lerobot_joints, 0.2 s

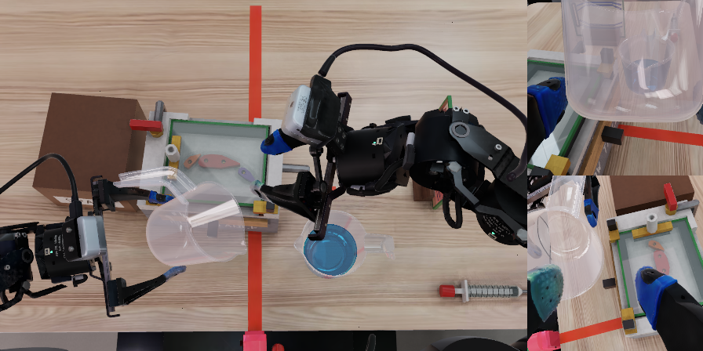R joints 52 62 -67 115 79 26 -34, 241 -11 282, 10 84 -53, 95 -24 -19, 45. L joints -13 -62 60 84 -9 -31 -56, 189 92 188, 18 -98 -10, -98 -17 -8, 77. Camera 44 -13 896, 29 0 -96, -1 -100 0
{"right_j1.pos": 52.1, "right_j2.pos": 61.8, "right_j3.pos": -66.7, "right_j4.pos": 114.7, "right_j5.pos": 78.9, "right_j6.pos": 25.9, "right_j7.pos": -33.8, "right_grip.pos": 47, "left_j1.pos": -12.9, "left_j2.pos": -62.1, "left_j3.pos": 60.5, "left_j4.pos": 83.6, "left_j5.pos": -8.9, "left_j6.pos": -31.0, "left_j7.pos": -56.2, "left_grip.pos": 81}

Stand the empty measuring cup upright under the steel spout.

{"right_j1.pos": 52.3, "right_j2.pos": 57.8, "right_j3.pos": -66.2, "right_j4.pos": 114.9, "right_j5.pos": 87.7, "right_j6.pos": 18.9, "right_j7.pos": -37.0, "right_grip.pos": 46, "left_j1.pos": -13.3, "left_j2.pos": -62.2, "left_j3.pos": 61.0, "left_j4.pos": 83.6, "left_j5.pos": -9.1, "left_j6.pos": -30.8, "left_j7.pos": -56.2, "left_grip.pos": 71}
